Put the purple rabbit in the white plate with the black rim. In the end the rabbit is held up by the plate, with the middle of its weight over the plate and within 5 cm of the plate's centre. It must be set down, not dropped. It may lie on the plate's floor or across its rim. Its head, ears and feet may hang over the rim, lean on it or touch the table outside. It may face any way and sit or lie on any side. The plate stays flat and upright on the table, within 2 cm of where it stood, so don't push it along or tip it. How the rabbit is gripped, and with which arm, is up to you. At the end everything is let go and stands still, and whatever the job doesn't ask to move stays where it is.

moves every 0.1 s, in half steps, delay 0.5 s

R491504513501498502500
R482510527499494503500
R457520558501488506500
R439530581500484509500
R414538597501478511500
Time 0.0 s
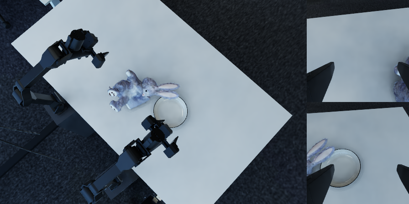C577 R521793288560564548562501422086 L445792387560565547560502420086

R397540601501476511500
R381544595498474510500
R374542585497476508500
R366542571497476508500
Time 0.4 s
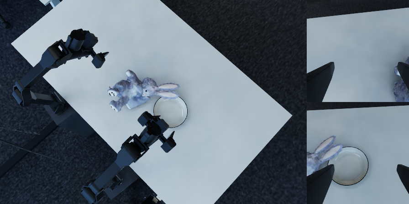C577 R515796296554566552567503426086 L445792387560565547560502420086

R363542562497476508500
R369538546496478506500
R374534534498480505500
R397528521499484503500
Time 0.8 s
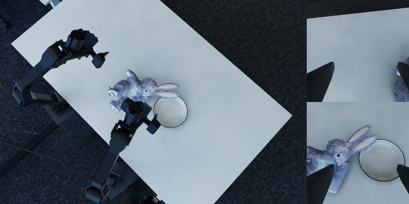C577 R494804315540570559578507438086 L445792387560565547560502420086

R418520513499488503500
R447512506498492501500
R466508503
R487504502
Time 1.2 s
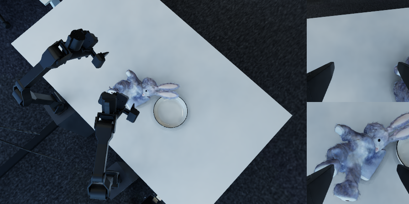C577 R467812327527573563587510451086 L445792387560565547560502420086

R496500500
hold
hold
R501508511
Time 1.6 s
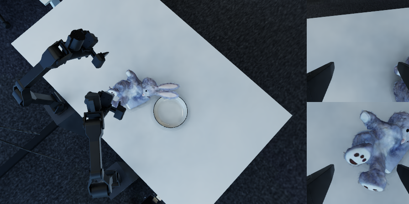C577 R452816329521573564590511458086 L445792387560565547560502420086

R502516519503498501500
R507534537
R510548548504500503500
R511550550
R510548544
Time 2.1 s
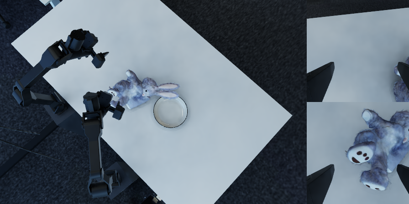C577 R451816329521574564590511458086 L445792387560565547560502420086

R508536536
R507530528
R506520517
R505512511
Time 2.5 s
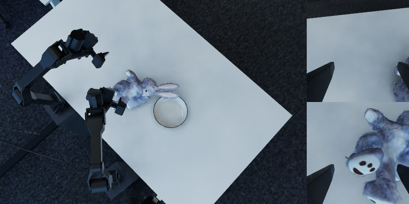C577 R453824337520573566590513458086 L445792387560565547560502420086

R503504505
hold
hold
hold
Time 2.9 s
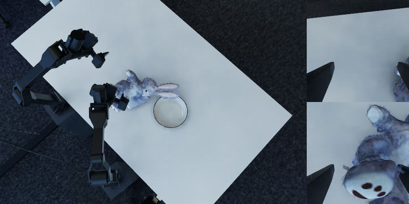C577 R454831343520572566590513458086 L445792387560565547560502420086

R498500501501500502460
R500500500501500502460
R500500500500500500460
R500500500500498500460
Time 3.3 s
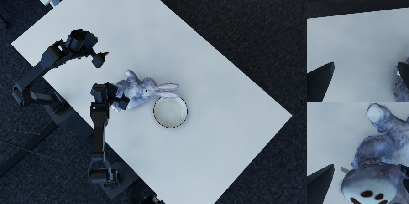C577 R455832344520573566590513458086 L445792387560565547560502420086

R500500500500500500460
R502500499500500500460
R500500500500500500460
R502500499500500500460
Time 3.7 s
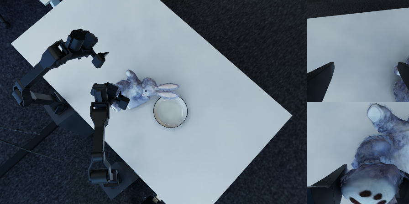C577 R455832344519572566590514459047 L445792387560565547560502420086

R500490500
R500480500
R509454500500502500490
R515436499
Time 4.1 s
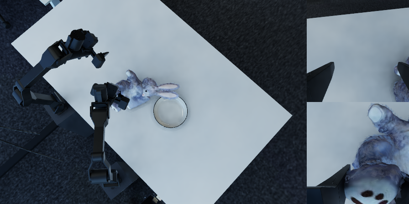C577 R455832344519572566590514459041 L445792387560565547560502420086

R532430493502506499490
R543434488502510499490
R539454488499508498490
R525470492499506498490
R510488497
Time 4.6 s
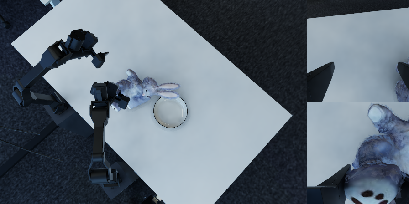C577 R456825344520573565590513458041 L445792387560565547560502420086

R503494501
hold
hold
hold
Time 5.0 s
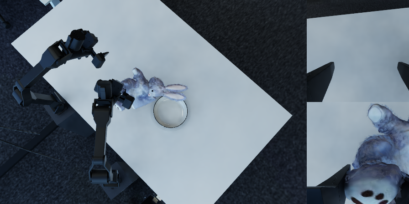C577 R463816342524573564587512453041 L445792387560565547560502420086

R513498496500502500490
R530496492500508500490
R564496485500518500490
R591496476497526499490
R608494466497530499490
R611494458497532499490
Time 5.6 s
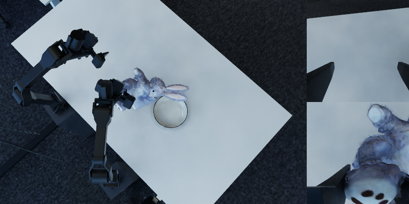C577 R464816342525573563587512452041 L445792387560565547560502420086

R599496457497530499490
R590496457497528499490
R561514470497520499490
R541534480498512501490
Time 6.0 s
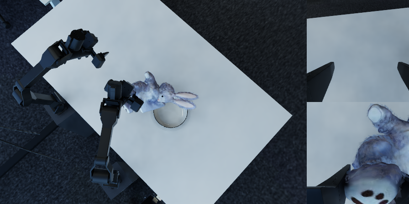C577 R478815338533574558580511441041 L445792387560565547560502420086

R518542491
R508540498
R501526502
R500516500
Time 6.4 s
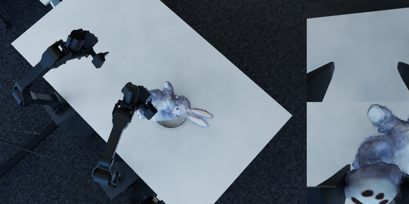C577 R497815330544575549567509426041 L445792387560565547560502420086

R498504501
hold
hold
hold
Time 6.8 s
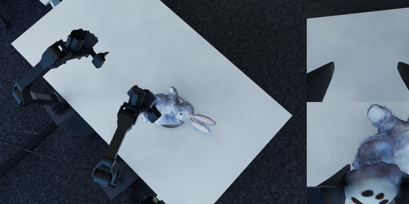C577 R501823328546576547563509423041 L445792387560565547560502420086

R500500500500500500540
R499500498500500500540
R499498498500500500540
R498500501500500500522
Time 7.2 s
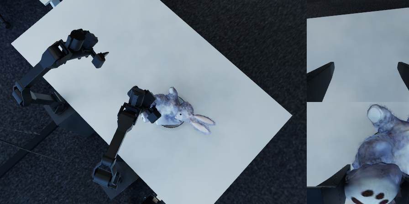C577 R501824328546576547564509423041 L445792387560565547560502420086

R494492496
R489484492
R475462476
R465444464
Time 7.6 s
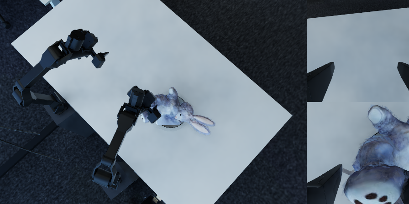C577 R501824328546575547564509423074 L445792387560565547560502420086

R459434457
R462438458
R472456469
R482472480
